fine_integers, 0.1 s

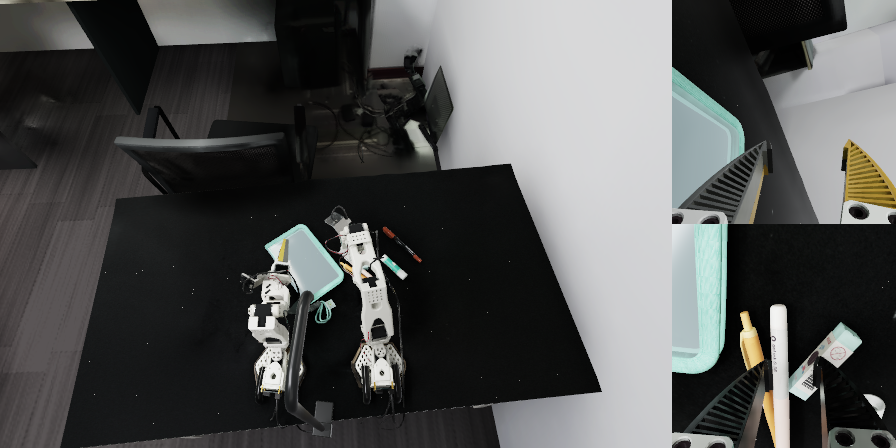R 259 -77 47, 6 1 -100, 68 -73 4, 23. L 251 108 105, 99 -3 -11, 9 -28 95, 37. Camera -181 -29 976, 50 0 -87, -3 -100 -2
25917,-7656,4737,29026,11531,966,2293,25071,10754,10543,15161,11000,13310,3681

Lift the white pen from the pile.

26501,-6849,4613,28887,12055,617,2226,25066,10146,10348,14390,11094,12973,3602
